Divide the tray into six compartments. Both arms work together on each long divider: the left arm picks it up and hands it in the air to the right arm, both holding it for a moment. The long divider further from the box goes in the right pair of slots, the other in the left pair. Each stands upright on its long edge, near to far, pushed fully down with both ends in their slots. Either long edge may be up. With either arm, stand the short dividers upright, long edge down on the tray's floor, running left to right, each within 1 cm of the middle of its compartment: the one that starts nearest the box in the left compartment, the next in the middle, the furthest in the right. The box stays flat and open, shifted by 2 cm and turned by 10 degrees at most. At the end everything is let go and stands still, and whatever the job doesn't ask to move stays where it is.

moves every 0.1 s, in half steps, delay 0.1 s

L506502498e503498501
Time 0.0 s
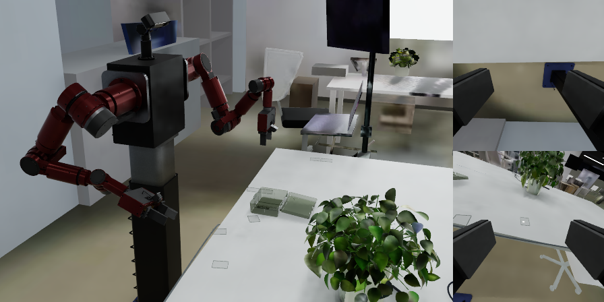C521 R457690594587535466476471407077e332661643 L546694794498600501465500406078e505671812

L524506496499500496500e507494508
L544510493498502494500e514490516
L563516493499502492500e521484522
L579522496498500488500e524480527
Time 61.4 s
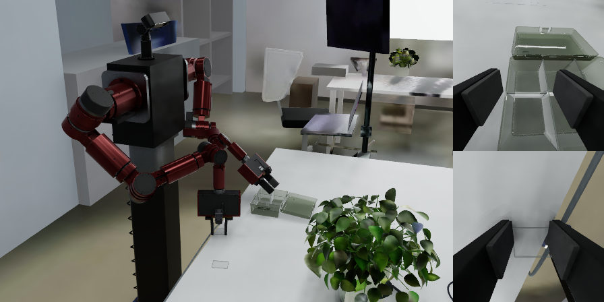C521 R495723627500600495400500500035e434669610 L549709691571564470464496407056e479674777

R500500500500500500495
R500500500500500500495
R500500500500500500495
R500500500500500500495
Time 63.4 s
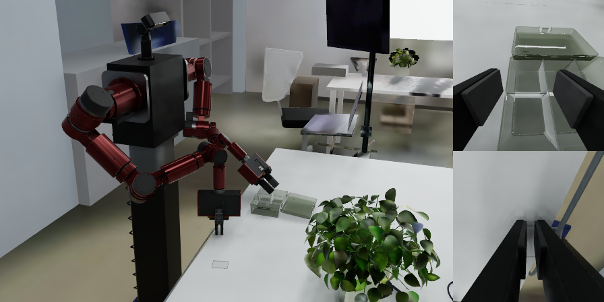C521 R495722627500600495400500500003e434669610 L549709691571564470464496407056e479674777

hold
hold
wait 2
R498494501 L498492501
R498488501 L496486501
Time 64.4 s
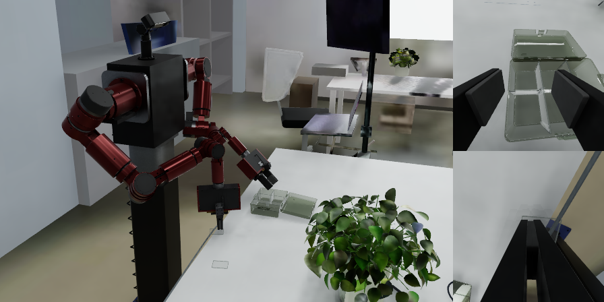C521 R497716631509599493402508484000e434668610 L547703691563569464457492410051e480674778

R533456565486444471500 L496486495487530528495
R537456570480438469500 L494490494482536532495
R537454574479438469500 L488492496476538529495
R536454572474440469500e509498520 L485490495471536525495
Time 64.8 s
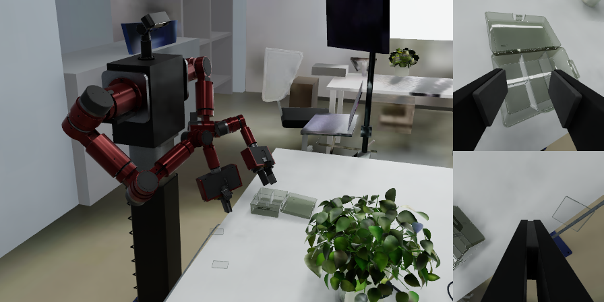C521 R506706646535593490423523441000e435667612 L543701689532574440438468428044e486675785

R534454573468442469500e512496523 L476494498465534521495
R532456578467444471500 L467492497462534518495
R532456573465446472500 L458496500458530513495
R531456570462450471500 L453494500453524510495
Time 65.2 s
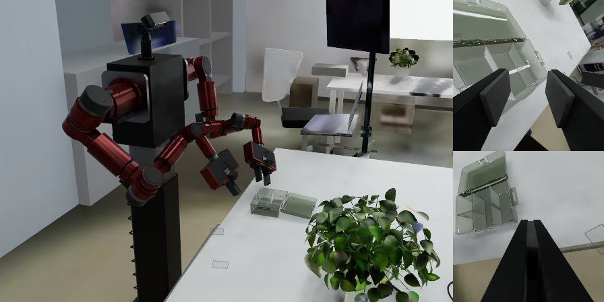C521 R512697660558581489456519412000e439665615 L536699687505557418430444456038e490678795

R526464556466460476500 L442500499454520508495
R520472544472470482500 L441498500455516505495
R511482526483484489500e503498516 L439498500459512504495
R505490513492492494500e496506514 L442498499460508501495
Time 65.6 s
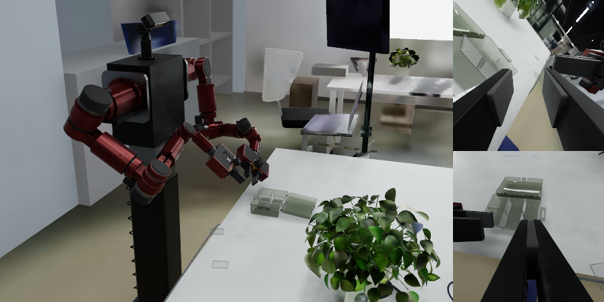C521 R518690671573568490484502401000e443661617 L523696686489523403428431491031e486682805

R501498508 L453498498469506502495
L467500497479502501495
L480498497487500500500
L491498499
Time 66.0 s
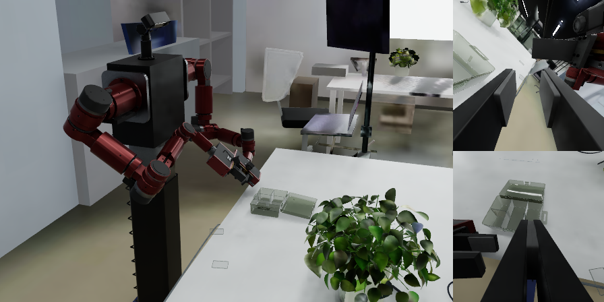C521 R518689672574566490487500401000e443662619 L514696686486502401428431509025e479685805

hold
hold
hold
hold
R494506489508506504540
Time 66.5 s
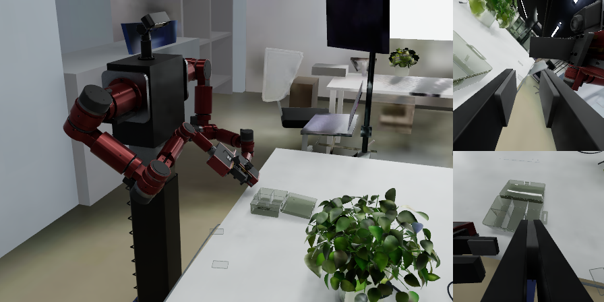C521 R518689672574566490487500401000e442662618 L513695686486501401428431509025e478685805

R489510481513512508540
R479522459523524517540
R471530442534536524530
R464538428538548531514
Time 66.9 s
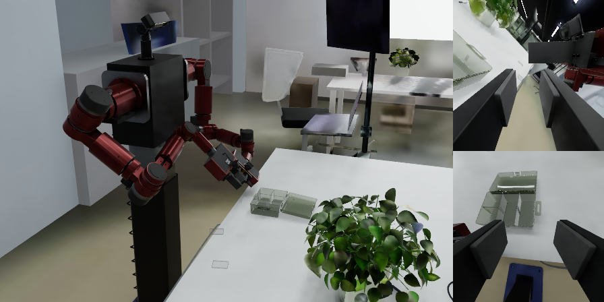C521 R514693664564576490469514406063e439665617 L513695686486501401428431509025e478685805

R457542420542554536500
R456542418538560535500e466530501
R456540416532564536500e474524509
R454540425530564536500
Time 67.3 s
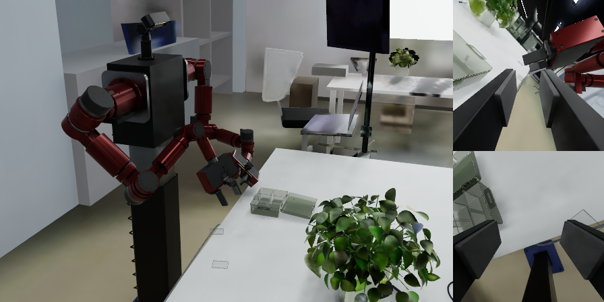C521 R504703645536593492426523437065e434670615 L513695686486501401429431509025e478685805

R456538422523566536500
R461532431516558533500
R469528441510550528500
R479518459505534520500
